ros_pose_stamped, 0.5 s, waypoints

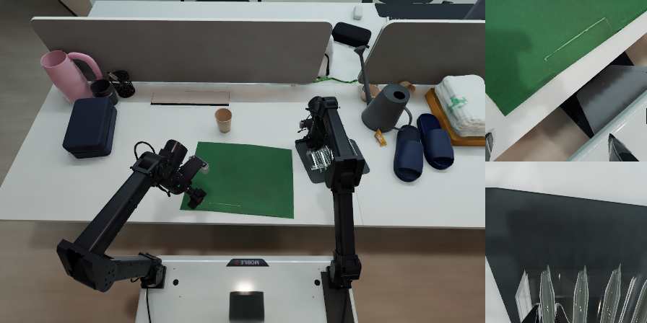R 469 -276 46, -10 -4 -99, 22 -97 2, 13. L 228 174 166, 7 -28 -96, -64 -75 17, 80. Camera -102 11 958, 49 0 -87, 0 -100 0
right_pose: {position: {x: 0.4695, y: -0.2756, z: 0.0456}, orientation: {x: 0.992, y: 0.112, z: -0.050, w: 0.016}}
right_gripper: {position: 0.0132}
left_pose: {position: {x: 0.2277, y: 0.1742, z: 0.1656}, orientation: {x: 0.931, y: -0.335, z: 0.082, w: 0.122}}
left_gripper: {position: 0.0801}

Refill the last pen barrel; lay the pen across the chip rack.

right_pose: {position: {x: 0.4459, y: -0.2900, z: 0.1094}, orientation: {x: 0.993, y: 0.110, z: -0.046, w: 0.013}}
right_gripper: {position: 0.0122}
left_pose: {position: {x: 0.2277, y: 0.1744, z: 0.1657}, orientation: {x: 0.931, y: -0.335, z: 0.082, w: 0.123}}
left_gripper: {position: 0.0797}
